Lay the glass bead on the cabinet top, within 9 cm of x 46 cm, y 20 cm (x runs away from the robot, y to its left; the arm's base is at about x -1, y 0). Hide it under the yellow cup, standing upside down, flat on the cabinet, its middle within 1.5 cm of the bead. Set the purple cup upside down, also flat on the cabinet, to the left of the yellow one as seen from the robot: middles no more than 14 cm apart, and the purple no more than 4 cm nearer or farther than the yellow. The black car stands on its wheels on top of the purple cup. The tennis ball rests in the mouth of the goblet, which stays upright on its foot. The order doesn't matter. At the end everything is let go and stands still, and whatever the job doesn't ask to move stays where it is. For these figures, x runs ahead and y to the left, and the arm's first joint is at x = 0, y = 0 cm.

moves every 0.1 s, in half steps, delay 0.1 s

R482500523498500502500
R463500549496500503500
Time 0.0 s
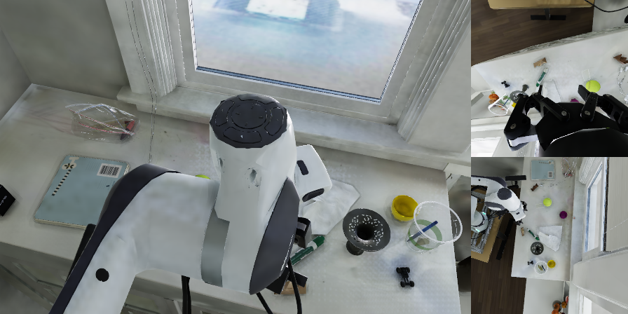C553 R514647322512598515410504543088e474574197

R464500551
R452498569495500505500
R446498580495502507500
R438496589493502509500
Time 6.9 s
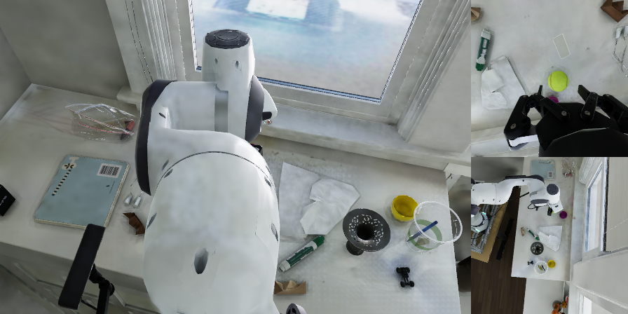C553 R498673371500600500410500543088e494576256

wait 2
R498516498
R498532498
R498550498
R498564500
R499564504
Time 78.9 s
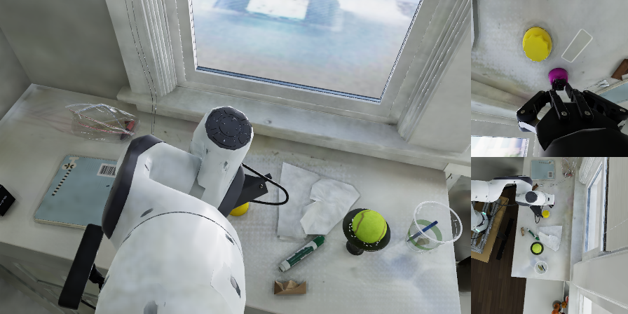C553 R481679372479591536413500451041e490571242

R502470502
R504436497
R507402491
R509382482
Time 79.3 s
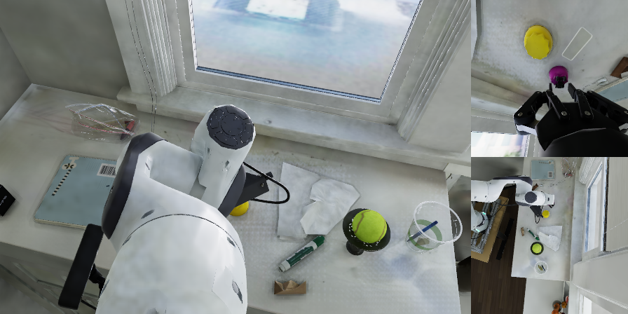C553 R481674372479590538413501450045e490571239

R511390478
R510408476494502499500
R507446481494504499500
R504476487491504497500
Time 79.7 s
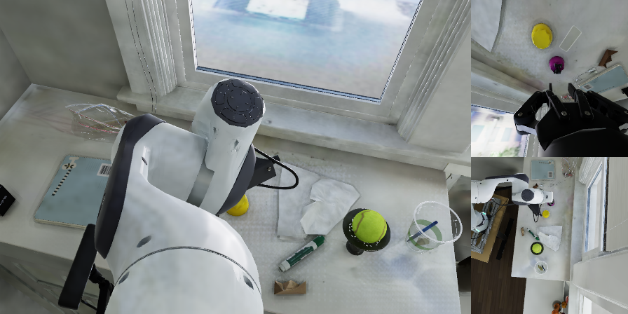C553 R482658370477589540414501449045e492569231

R503496491491504497500
R503504493491504497500
R505504495491504497500
R505504495491504497500
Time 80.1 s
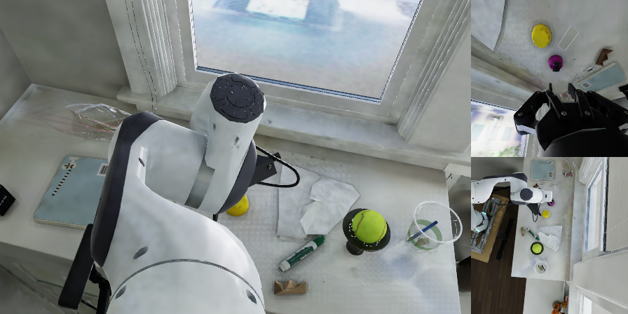C553 R482658369478589539414501449045e492569230

R506502497493504497500
hold
R501498504
R501498504
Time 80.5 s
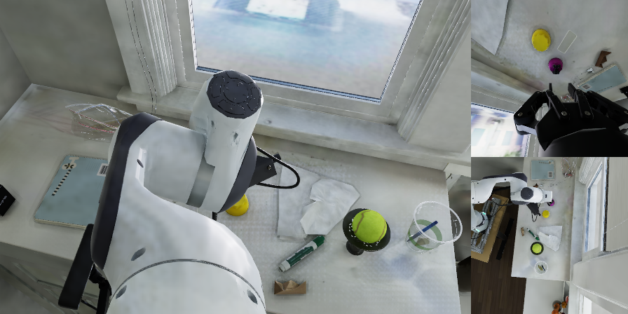C553 R483658369480591537413500451045e492569230

R499500504
R501502504
R501504504
R500504502
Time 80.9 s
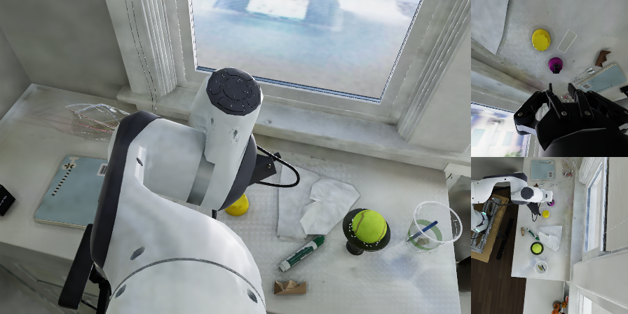C553 R483658369480591537413500451045e492569230

hold
hold
hold
hold
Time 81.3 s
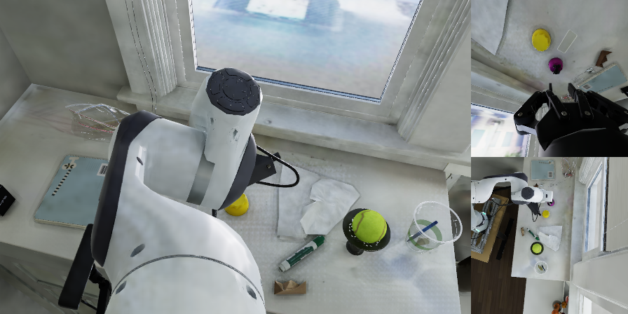C553 R483658369480591537413500451045e492569230

hold
hold
hold
hold
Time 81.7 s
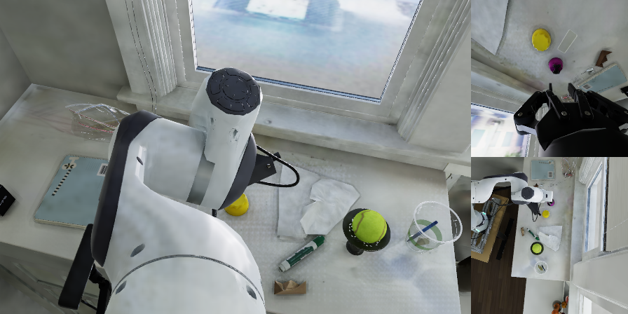C553 R483658369480591537413500451045e492569230

hold
hold
hold
hold
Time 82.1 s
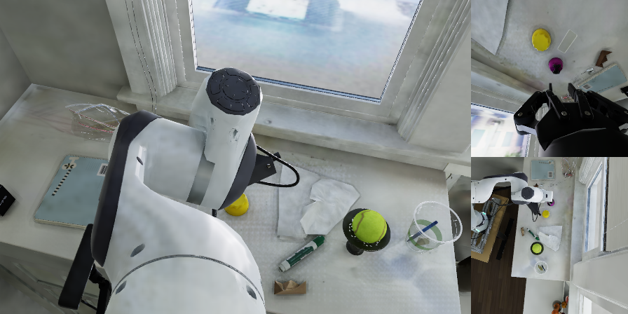C553 R483658369480591537413500451045e492569230

hold
hold
hold
hold
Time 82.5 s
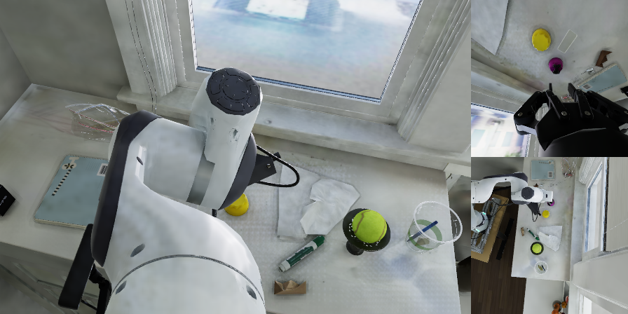C553 R483658369480591537413500451045e492569230

done
